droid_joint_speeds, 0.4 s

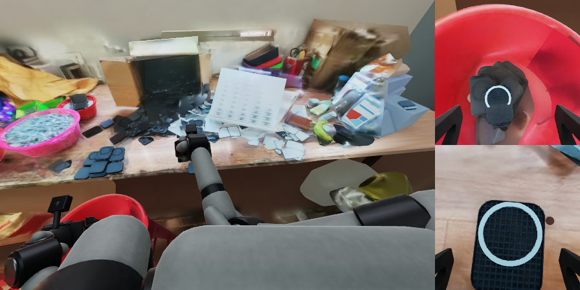R joints 24 -45 -32 -81 -30 60 19, 540 163 18, 57 10 -82, 18 -98 0, 89. L joints 45 11 63 -137 -5 55 -61, 248 496 -7, 59 10 -80, 19 -98 1, 78. Torso joints 557. Base. Camera 64 61 562, 70 0 -72, 0 -100 0

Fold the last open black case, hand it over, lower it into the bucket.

[0.00, 0.00, 0.02, 0.01, 0.00, -0.02, 0.00, 0.45, 0.00, 0.00, 0.00, 0.00, 0.00, 0.00, 0.00, 0.13, 0.000, 0.000, 0.000, 0.000]
